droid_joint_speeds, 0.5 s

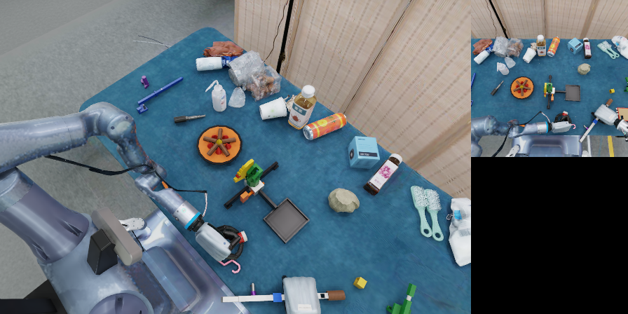R joints 26 -71 -4 -69 -121 58 9, 285 -314 13, -20 17 -97, 66 75 0, 14, tips -6 97 111, -21 114 140, -24 79 88, -41 80 80, -57 82 66. L joints -76 -116 15 -65 87 61 76, 298 -112 20, 67 -24 -71, -36 -93 -2, 28, tips 0 97 121, 19 121 149, 19 78 80, 37 82 73, 54 83 64. Camera 181 -221 850, 32 34 -89, 73 -68 0

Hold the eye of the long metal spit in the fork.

[0.02, 0.27, 0.04, -0.35, 0.04, -0.06, -0.10, 1.00, 0.000, 0.000, 0.000, 0.000, 0.000, 0.000, 0.000, 0.000, 0.000, 0.000, 0.000, 0.000, 0.000, 0.000, 0.000, 0.00, 0.00, 0.00, 0.00, 0.01, 0.00, 0.00, 0.59, 0.000, 0.000, 0.000, 0.000, 0.003, 0.001, 0.000, 0.000, 0.000, 0.000, 0.000, 0.000, 0.000, 0.000, 0.000]
